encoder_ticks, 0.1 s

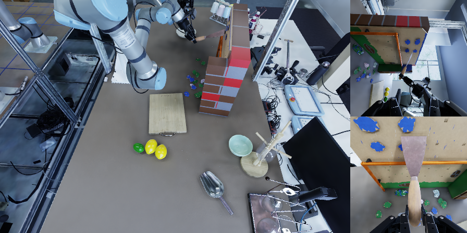R joints 22 -34 105 -114 66 82, 487 4 304, 62 -10 -78, -16 -99 1, 29. L joints -44 -95 -89 -221 -100 -120, 429 304 352, 34 -94 3, 0 4 100, 54. Camera 420 -1129 1000, -3 58 -82, 100 6 1
2296,1662,3242,747,2802,2983,29,1552,967,1034,-470,911,684,54

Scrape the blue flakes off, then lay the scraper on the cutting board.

2297,1667,3239,744,2806,2982,0,1552,967,1034,-470,911,684,55
